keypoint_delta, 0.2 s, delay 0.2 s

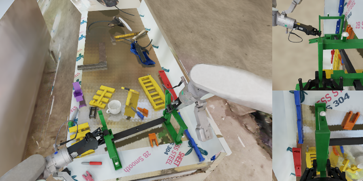R 151 562 420, -13 94 32, -93 0 -36, 22. L -112 571 315, 85 -5 53, 5 100 2, 8. Camera 694, 0 73 68, 100 0 0

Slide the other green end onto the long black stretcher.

R487500494478499492519499508 L500500500499492500500508500
